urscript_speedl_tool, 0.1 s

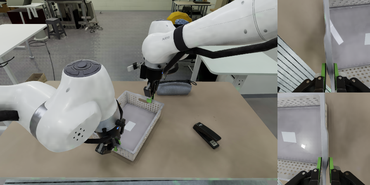R 59 486 561, -8 99 -15, 47 17 87, 15. L -78 486 313, 8 99 15, 47 -17 87, 15. Camera 571, 0 62 78, 100 -1 0

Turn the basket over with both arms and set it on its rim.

speedl(in_tool([-0.060, -0.010, -0.076, 0.01, 0.11, 0.48]), a=5) # right
rq_move(255) # right
speedl(in_tool([0.074, 0.016, -0.075, -0.01, -0.10, 0.48]), a=5) # left
rq_move(255) # left
